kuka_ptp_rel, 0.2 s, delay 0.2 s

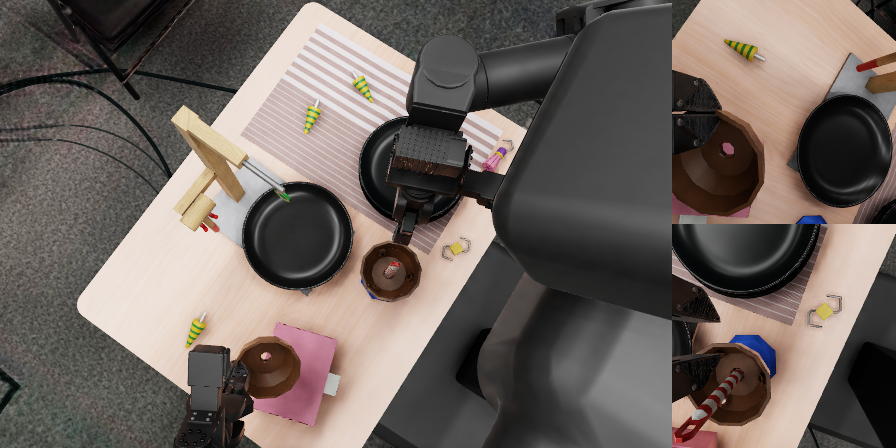R joints -6 -31 40 -111 63 -67 82, 172 -58 151, -7 17 -98, -37 91 19, 30. L joints 11 81 -31 -124 36 32 -14, 267 283 164, 22 -37 -90, -86 -50 0, 5. Camera 162 154 1058, 12 -17 -98, -83 -56 0

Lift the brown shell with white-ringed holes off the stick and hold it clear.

R: PTP_REL {A1 0.13, A2 1.27, A3 0.46, A4 2.44, A5 5.09, A6 -0.33, A7 -4.30}
R: GRIP(29.7)
L: GRIP(0.0)
